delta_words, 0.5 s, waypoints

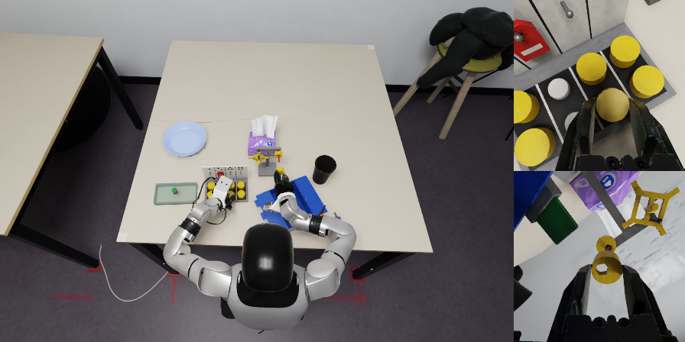R 100 943 510, -13 24 96, -80 -60 4, 29. L -90 1047 472, 34 71 62, 88 -1 -47, 29. Camera 1077, 1 87 48, 100 -1 0

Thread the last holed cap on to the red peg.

R left 2 up 5 away 19 tipaway 4 cw 1 tipleft 2 close 29 L down 2 near 1 tipnear 1 close 29
